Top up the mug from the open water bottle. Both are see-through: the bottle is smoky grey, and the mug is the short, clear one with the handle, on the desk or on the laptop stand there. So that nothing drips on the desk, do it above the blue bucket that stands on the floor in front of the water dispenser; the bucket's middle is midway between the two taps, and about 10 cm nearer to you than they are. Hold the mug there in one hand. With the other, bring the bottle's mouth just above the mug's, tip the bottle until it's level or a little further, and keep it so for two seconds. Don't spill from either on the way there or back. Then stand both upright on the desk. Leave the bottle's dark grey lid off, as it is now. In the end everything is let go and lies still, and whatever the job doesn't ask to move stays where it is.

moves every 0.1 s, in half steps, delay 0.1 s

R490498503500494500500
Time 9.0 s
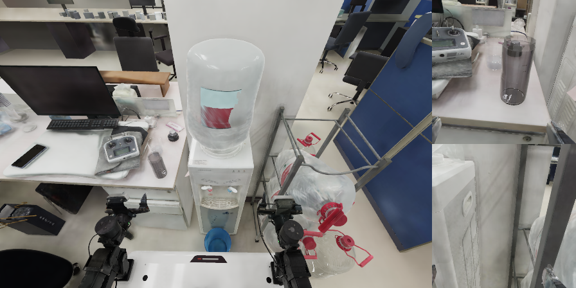C547 R564671340505507600600498495088 L414674342502515599600498499087

R481496506500490500500
R459488512503478502500
R442480514506468502500
R418472516509454504500 L495496504
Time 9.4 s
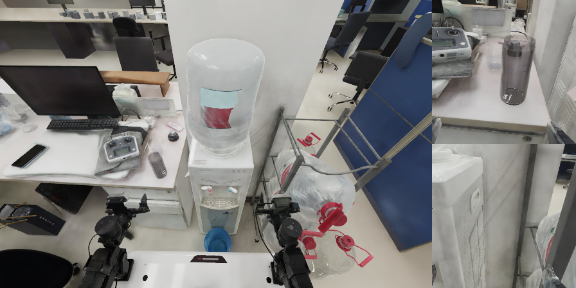C547 R557672342492509599600499508088 L414674342501516599600498499087

R402468517509446504500 L490492507
R389468512512442504500 L480480517504498501500
R387468508514444505500 L473466523507498500500
R385476504514456505500 L457458531512498501500
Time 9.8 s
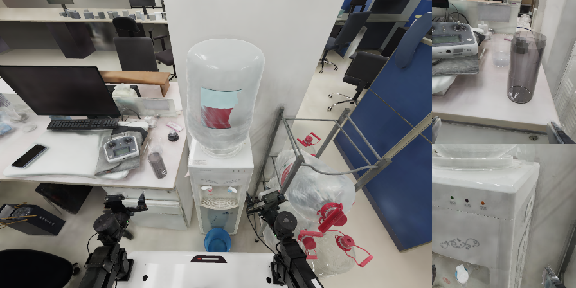C547 R539671344462508592592501538088 L409674344497518598600497503087

R382480505514468505500 L448454536513498502500
R382486507512490504500 L441456536514498505500
R384490511511506506500 L439456532514500505500
R385494517509518504500 L445466524512500507500
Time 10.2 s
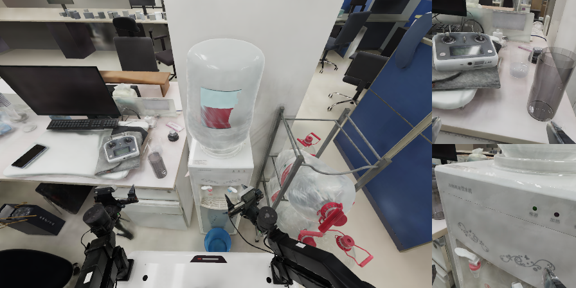C547 R512674345449507586586499551088 L395670350492515599600497509087

R384498519508524506500 L454472518510502507500
R381502519506524505500 L469478512508502506500
R384506519504524505500 L481480508508502506500
R382510522502520504500 L494484505506504505500
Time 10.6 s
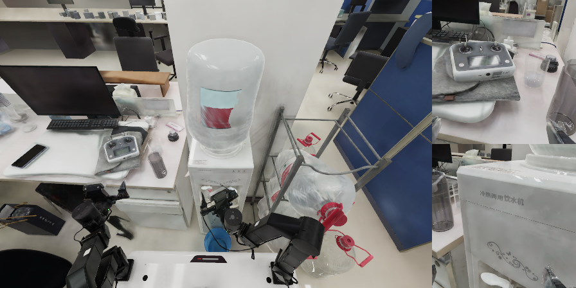C547 R487676349461504592592499539088 L389668352490512599599498510087

R382516522500516503500 L500486503505504504500
R381520526500512500500 L503488502
R379524529498510499500 L503490502
R383526537498506499500 L502490501
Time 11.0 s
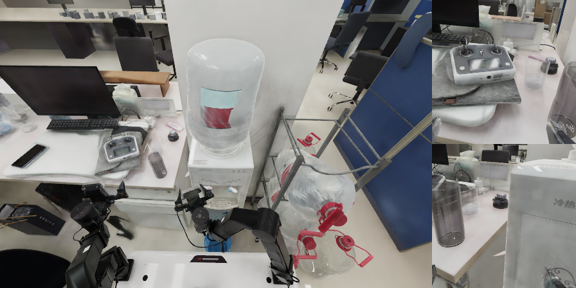C547 R463681355467503594594499533088 L389668352491511599600498509087

R383526543 L502490501
R392528552 L502492501
R398528556497500498500 L502496501
R418526554
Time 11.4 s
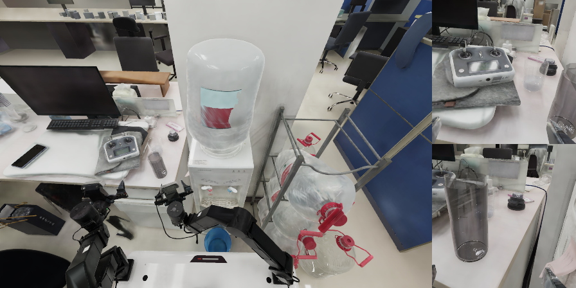C547 R443686366469504595595498531088 L389667352492510599600499508087

R430522548497496498500
R451514533
R468508523
R483500510
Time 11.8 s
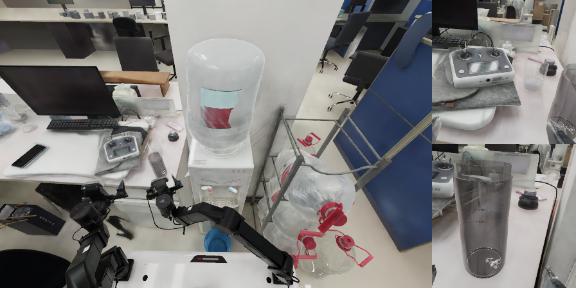C547 R435690372468505595595497532088 L389667352492510599600499508087

R490496503
R496492499
R496492499
R496492499
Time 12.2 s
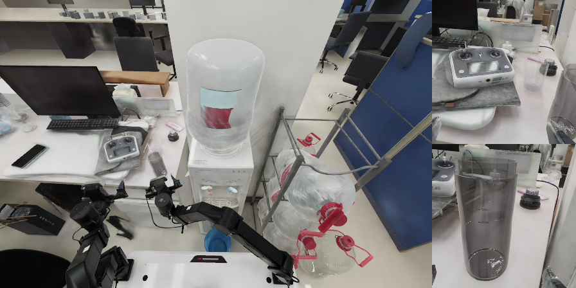C547 R434691372468506595595497532088 L389667352492510599600499508087

R496492499
R496494499
R498494499
R500494500
R500496500
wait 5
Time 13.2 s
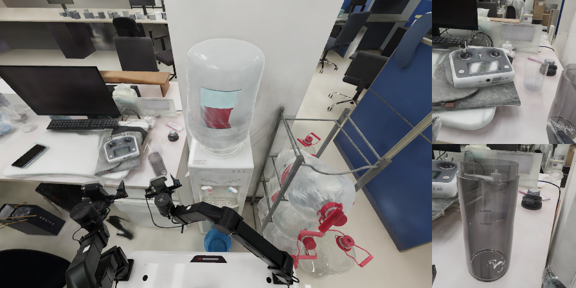C547 R434690372467505594594498533088 L389667352492510599600499508087

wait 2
R494496505
R486494509
R475492531
R469504549
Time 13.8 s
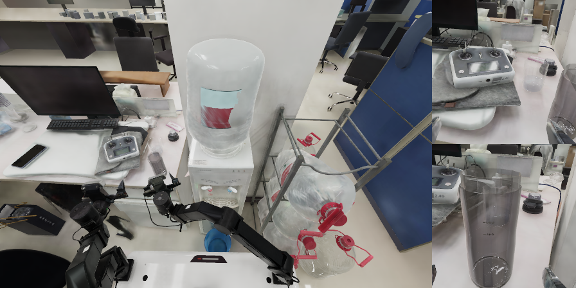C547 R430686376467504594594500533088 L389667352492510599600499508087

R474518558
R481520553
R485518541
R488516526
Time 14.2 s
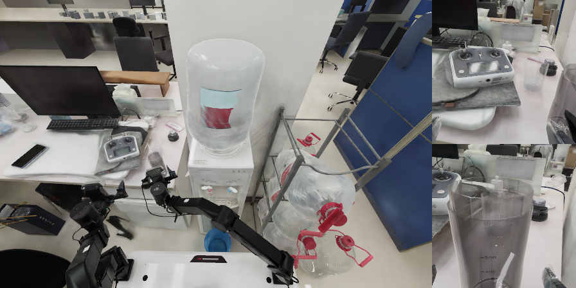C547 R427687385468504594595499533088 L389667352492510599600499508087

R489516522
R490514520
R493514520
R494514518
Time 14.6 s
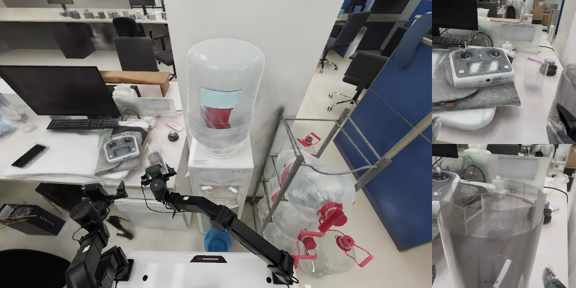C547 R425688389467505594594499533088 L389667352492510599600499508087

R495514516
R494514511
R496512512
R495512514
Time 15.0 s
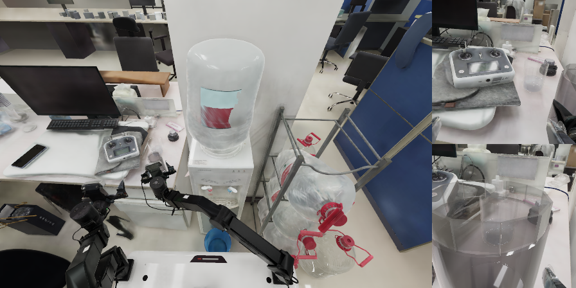C547 R424688391467505594594499533088 L389667352492510599600499508087

R497512510
R499514504
R499512502
R497510500498500499460
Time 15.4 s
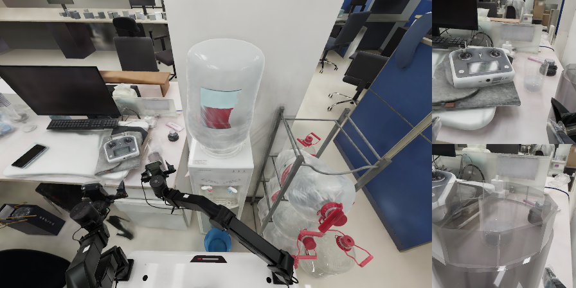C547 R424688392467505594594499533081 L389667352492510599600499508087

R499510502498500499460
R500512500500500497460
R500512500500500497460
R500510500498500499460
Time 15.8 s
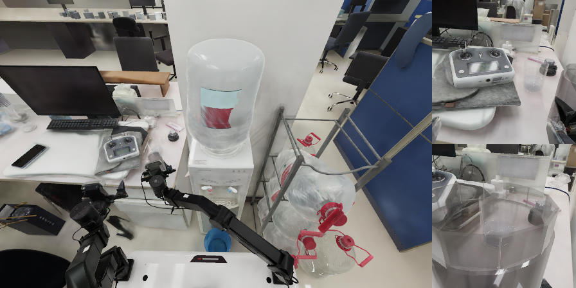C547 R424688392467505594594499533069 L389667352492510599600499508087

R500510500498500499460
R500510500
R500508500
R500508500
R500508500
R500508500
R498508499
R500506500
R500506500
R498506499
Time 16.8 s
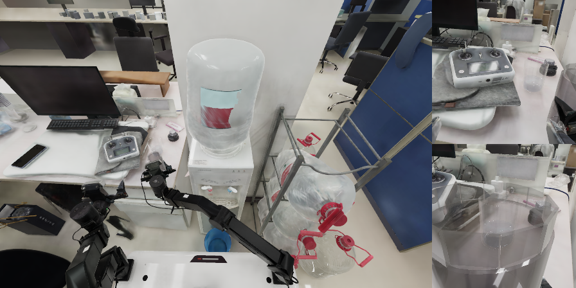C547 R424688393468505594595499532069 L389667352492510599600499508087

R500506500
R500506500
R500506500
R498506499
R500506500
R500504497
R500504497
R500504500
R498504499
R498504499
R500504500
R500498497
R501490496
R505476486
R510464480
R523446462
R535430446506502502490
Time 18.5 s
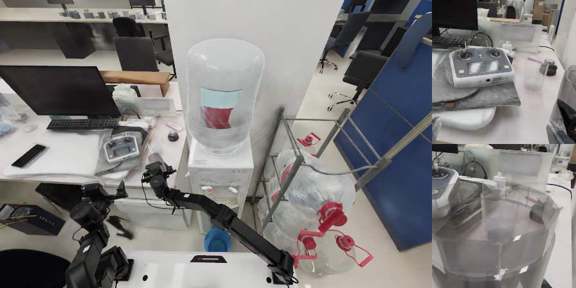C547 R426688389465510593594498535069 L389667352492510599600499508087

R552418427509502504490
R563406415511500508490
R575396409513500512490 L506504509500498500500
R584386408516498519490 L511508516500496500500
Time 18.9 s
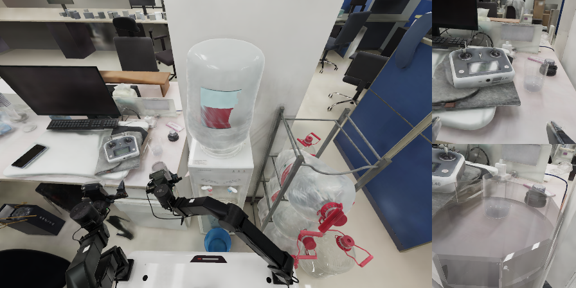C547 R440687368462518591591491540069 L390667354493510599600499508087

R590378412518496523490 L519516534500490500500
R592370416519496529490 L525524546502486501500
R591370418517492530490 L534534565502480501500
R591376418517488530490 L540534577506476502500
